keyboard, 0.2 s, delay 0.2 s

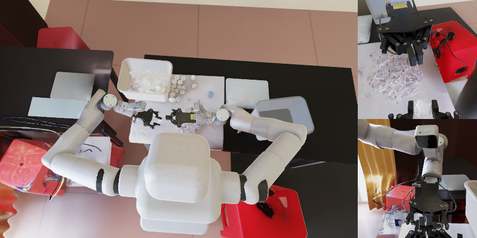R -37 1016 330, -100 4 1, 1 2 100, 2. L -89 1082 333, 86 47 -20, -23 0 -97, 28. Camera 1219, 1 95 30, 100 -2 0

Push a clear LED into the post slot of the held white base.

R> a8 f5 w1 q1 j3 x2 L> x16
